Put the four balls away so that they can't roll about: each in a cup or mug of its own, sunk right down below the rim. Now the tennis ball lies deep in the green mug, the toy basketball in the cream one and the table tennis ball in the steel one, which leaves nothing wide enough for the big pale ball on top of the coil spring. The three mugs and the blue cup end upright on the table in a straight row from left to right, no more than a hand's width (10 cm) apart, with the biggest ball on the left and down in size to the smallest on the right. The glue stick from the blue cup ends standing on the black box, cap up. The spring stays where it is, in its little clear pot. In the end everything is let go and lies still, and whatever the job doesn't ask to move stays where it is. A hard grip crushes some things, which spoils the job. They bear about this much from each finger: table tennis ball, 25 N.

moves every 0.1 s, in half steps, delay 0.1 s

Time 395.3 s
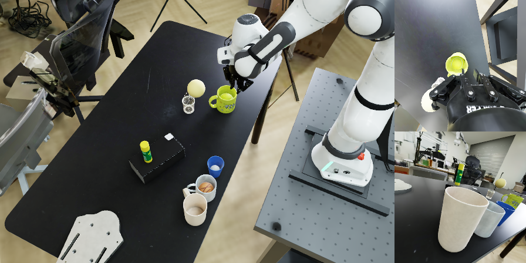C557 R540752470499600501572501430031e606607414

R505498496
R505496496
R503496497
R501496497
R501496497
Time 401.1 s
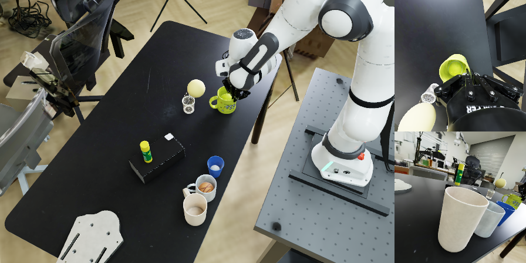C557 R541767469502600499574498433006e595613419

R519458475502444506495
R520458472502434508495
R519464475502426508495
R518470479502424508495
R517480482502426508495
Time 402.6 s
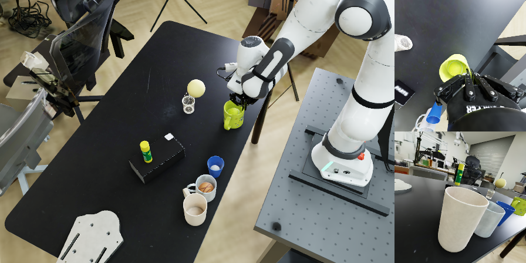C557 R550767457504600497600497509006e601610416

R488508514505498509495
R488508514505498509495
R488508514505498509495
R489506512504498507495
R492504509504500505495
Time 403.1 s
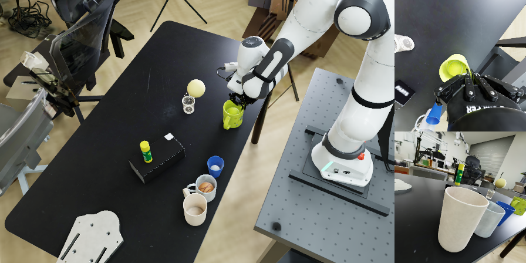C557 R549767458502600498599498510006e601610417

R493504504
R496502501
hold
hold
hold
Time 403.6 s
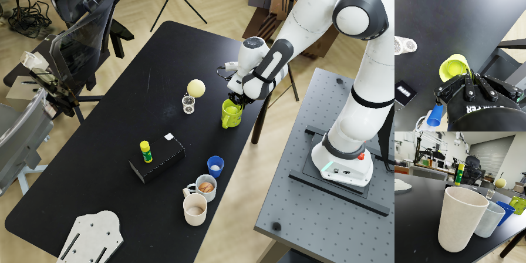C557 R548767459500600500599500510006e600610417

hold
R499502498498500501525
R499502498498500501525
R500500500500500500524
R499498503500500500520
R499496503500500500511
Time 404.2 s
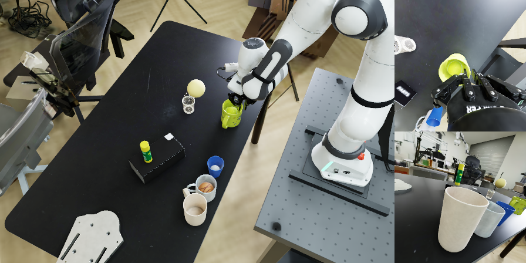C557 R548768458500600499599500510024e600610417

R499494503
R499494503
R499494503
R499494503
R499494503
R500496500
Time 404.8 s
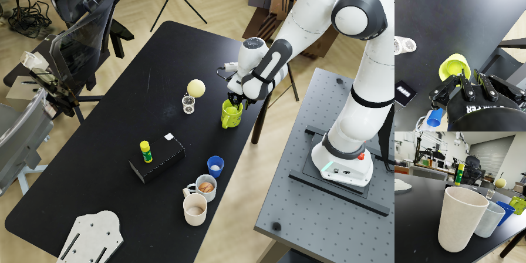C557 R548768459500600499599500510031e600610417

hold
R502496499
R502494499
R504492499
R503482497
R505474496
R504454494501500497500
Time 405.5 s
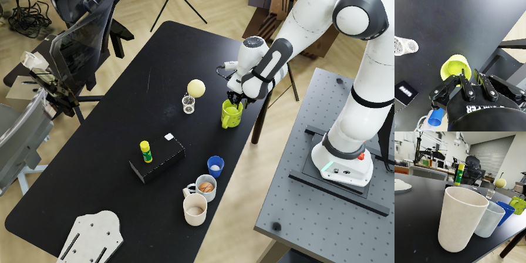C557 R547767459499600500599501510031e601610417

R504436492501502497500
R496434482508512493500
R489436472514522491500
R476456457523534488500
R467476444527540487500
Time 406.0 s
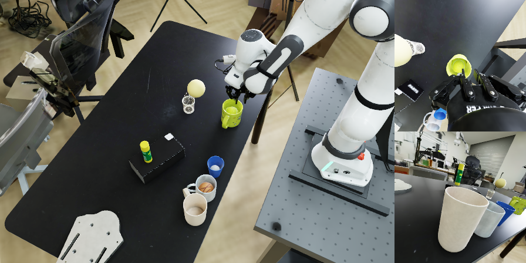C557 R544756458502600505600498503031e607607411

R460498435534546487522
R454512435536550488522
R447520441539552491519
R442526445540552493510
R443532453539546496500
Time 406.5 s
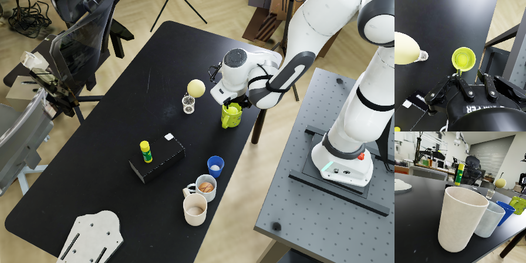C557 R537755446512596525597495474053e605607407

R444534457535542497500
R455532471528532497500
R467528481520524498500
R479522492514514498500
R487518498508508499500
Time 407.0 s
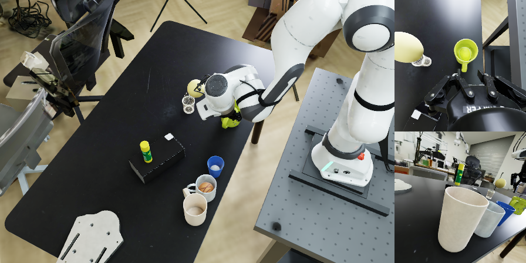C557 R531757440519591536590499457053e597609406

R492514501506504500500
R494512500506502500500
R496512499
R495512497
R497512497
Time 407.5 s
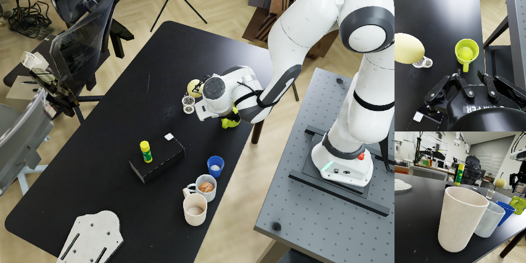C557 R530758440519590538589500455053e595610406

R497510497
R498506501
hold
hold
hold
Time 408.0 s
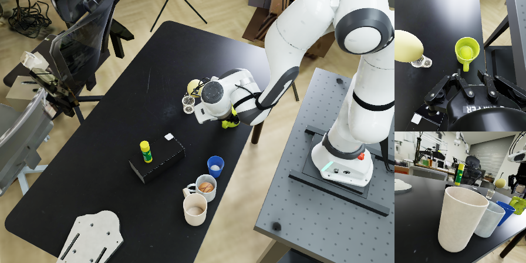C557 R529760440520590539589500455053e593611407

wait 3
R502502499
R503504503
R505516509500502500500
R507528516
R511542522498504501500
R508552525496506501500
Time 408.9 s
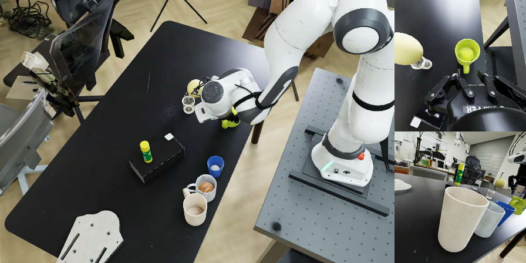C557 R530761442521589540589500454053e592612407

R503554522496504501500
R499554521495504504500
R497550516496502506500
R496546514496502506500
R497540509496502506500
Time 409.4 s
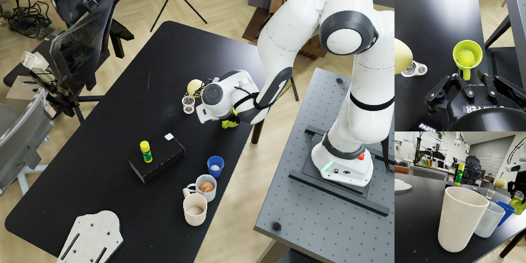C557 R533768447523589540588499452053e587615410

R496536506496502506500
R492528502496500506500
R492522501494500506500
R492516501494500506500
R493514498494500506500
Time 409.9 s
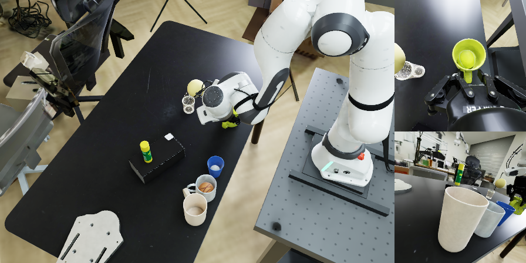C557 R533772448523588540588499452053e584617411

R493512498496500506500
R493512498495500504500
R493512498495500504500
R495510497495500504500
R497508497
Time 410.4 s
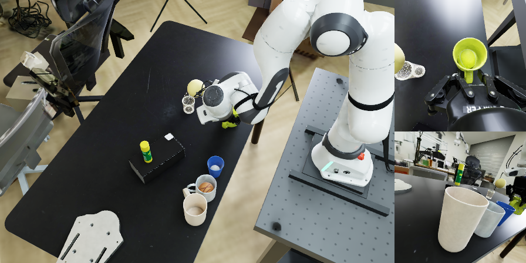C557 R533773448522589539588500452053e584618412

R497504499
R499500496
hold
hold
hold
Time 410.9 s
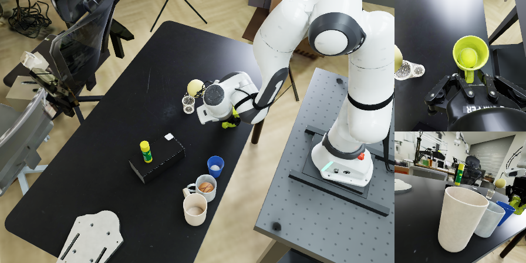C557 R532774448521590538588500452053e583618412

hold
R501496504
R501496504
R503496501
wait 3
R502498499500500500460
R502498499500500500460
R502498499500500500460
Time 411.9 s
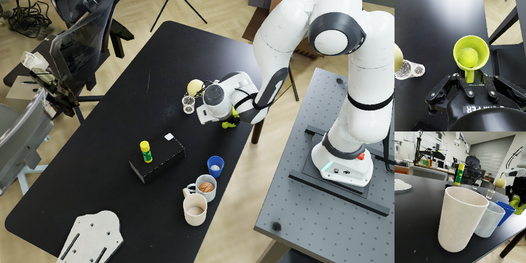C557 R532774448521590538588500452045e583618412

R502498499500500500461
R503498501500500500471
R503498501500500500481
R503498501500500500482
R503498501500500500482
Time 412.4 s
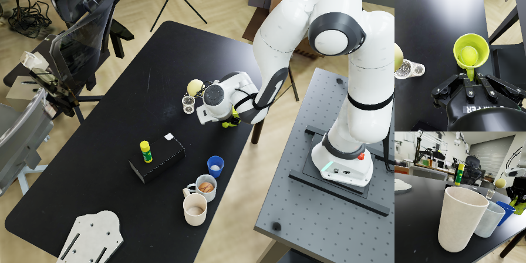C557 R532774448521590538588500452019e584618412

R503498501
R503498501
R503498501
hold
R502492499
R502488499
R503470489
R503454478
R505430444
R509414411498502501490
R514404375498500501490
R517400353
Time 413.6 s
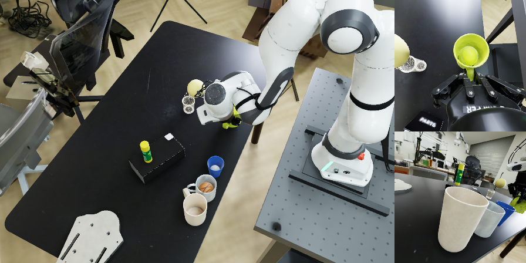C557 R532767441520591537588500453019e589614409

R522398341498498501490
R524400336496498501490
R519402338493496504490
R513402340487494506490
R498404341477488512490
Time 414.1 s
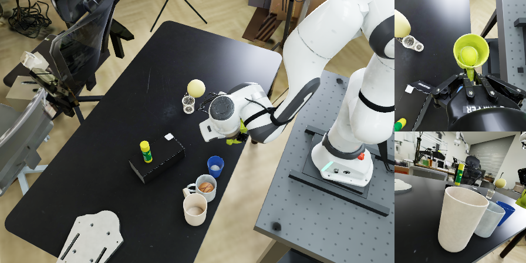C557 R533752411517593534589500455019e605606398

R486402341467482515490
R473402340458478518490
R463404342450474521490
R454408340445472520490
R448410340442470521490
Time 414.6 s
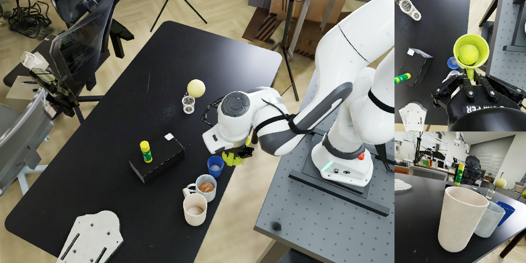C557 R530736381506599512594499466019e621603392

R440414341439470518490
R433414341438470516490
R425432341439472514490
R421450341440474511490
R414490339446476507490
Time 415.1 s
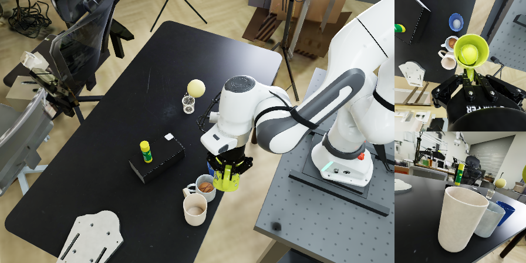C557 R522722354496597475599500486019e626603393

R406524339451478503490
R398558342456480500490
R392578342458482499490
R395580358464486499490
R402576372468488498490
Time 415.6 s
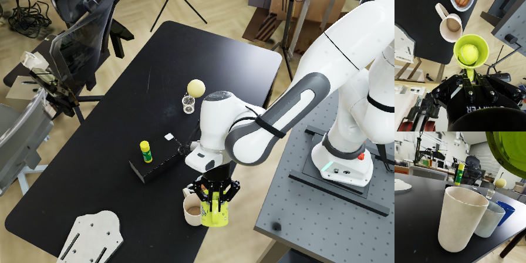C557 R512726330500586449600500501019e608606390

R421554400477494499490
R437532424483496499490
R455512445487500500490
R465498459489502499490
R476492466491504499490
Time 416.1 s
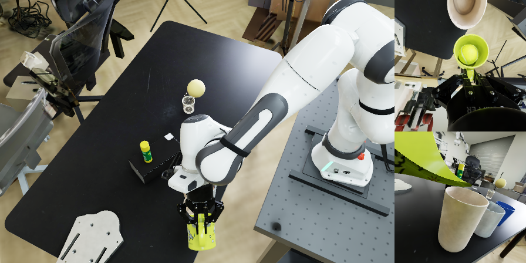C557 R503736318504581441600500507019e591613385

R482492470493504498490
R484494471493502498490
R485496473493502498490
R486498475495502497490
R490500482
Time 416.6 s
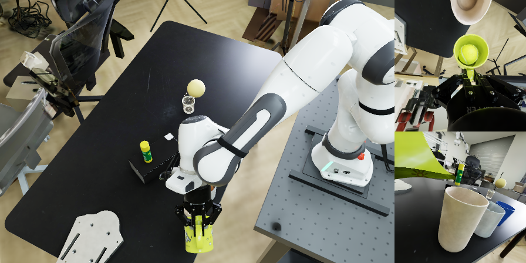C557 R501734316503579439600501506019e590614385

R494502489
R501502496
hold
R504496501
R505496503
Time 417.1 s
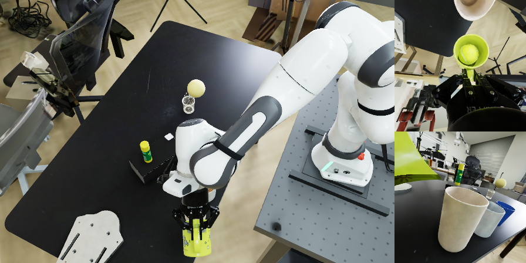C557 R500735314504579438600500506019e588615384

R503496503
R503496503
R503496503
R503496503
R503496503
R503496503
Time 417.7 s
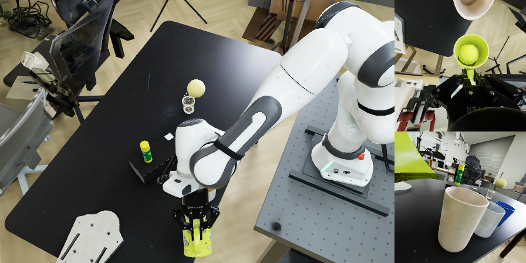C557 R500735314504578438600499505019e588615385

R502496508496500501490
R503496510494500500490
R503494522481500500490
R503492535471498501490
R502492550461498502490
R501496561454498502490
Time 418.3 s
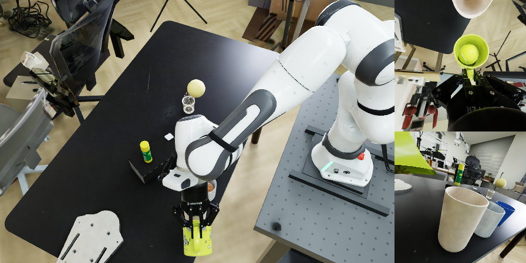C557 R500733316505570429600498504019e587615387

R501498561454498502490
R501502554454498502490
R500506544456500502490
R502508537458500501490
R501510529463500502490
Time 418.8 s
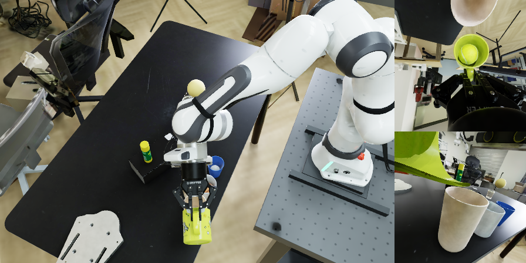C557 R500730326505550414600498505019e584616394

R500510525467498502490
R498508520469498502490
R495508516472500503490
R492506513473500502490
R490508516473500502490
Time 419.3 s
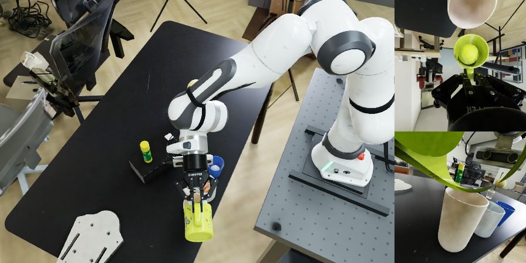C557 R501729331505534406600499505019e578620399

R490508516473500502490
R490508516473500502490
R490510516475502502490
R492510513475502502490
R492512509482502502490
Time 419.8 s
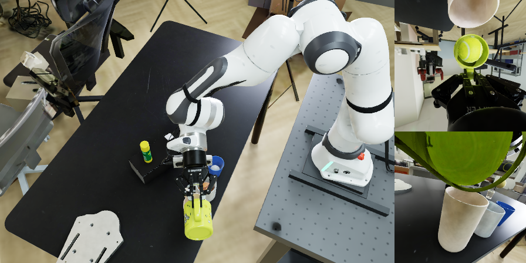C557 R500729335505521402600499505019e574623403

R494512506485500501490
R494512502490500501490
R496510499492500502490
R496510499492500502490
R497512499494500502490
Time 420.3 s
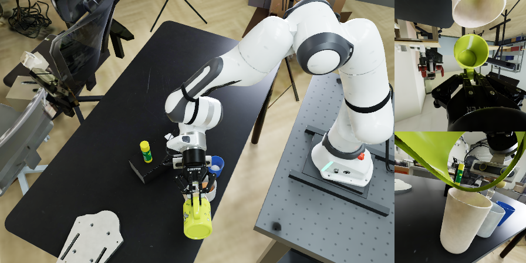C557 R500729336505516401600499505019e572626405

R497512499
R497510499
R497504497
hold
R499496498
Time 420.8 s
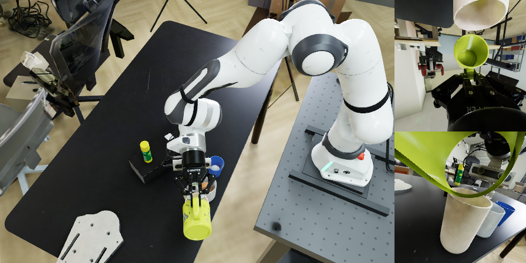C557 R499731336505513401600499505019e570628406

R502496499
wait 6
R503498497504500501490
R504496492509500501490
R503496478526500502490
R505496463542500501490
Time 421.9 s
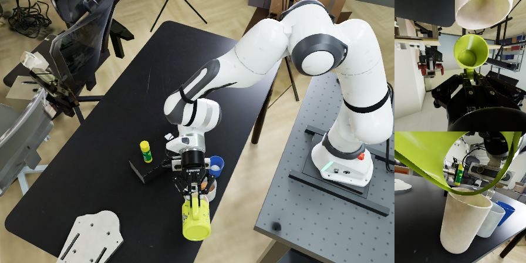C557 R499730335505514401600501505019e572626404

R509500438568502501490
R514498422585500502490
R511504404594502503490
R501508394596506504490
R484526398594512505490
